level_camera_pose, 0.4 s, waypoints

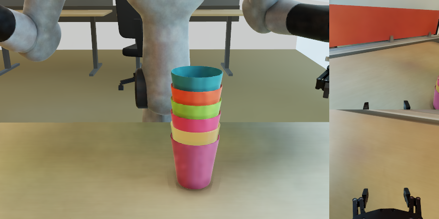R -306 154 404, 32 52 -79, -93 3 -36, 69. L 287 153 504, -43 23 -87, -90 -2 44, 69. Camera 305, 0 34 94, 100 0 0
R424538351532552421407503464069 L572538376457523413410498544069

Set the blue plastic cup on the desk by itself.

R455535370566533433428505431069 L540541387425516436435499576069
